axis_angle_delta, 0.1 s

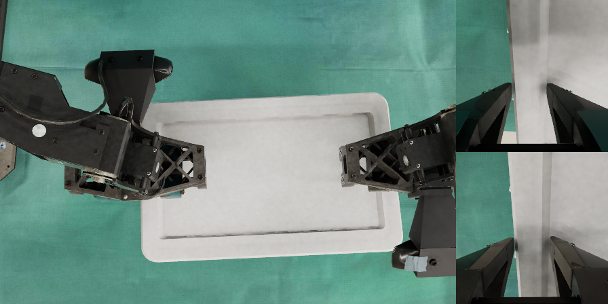R -63 -187 194, 1 -1 -100, -5 100 -1, 27. L -78 114 194, -1 0 -100, 6 -100 0, 27. Camera -153 9 790, 18 1 -98, 1 -100 -1

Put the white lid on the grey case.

right position: 0.0 0.0 -0.9; rotation: 0.69 0.40 0.60 0.5; gripper: 0.0
left position: 0.0 0.1 -0.9; rotation: 0.86 0.15 -0.49 0.2; gripper: 0.0
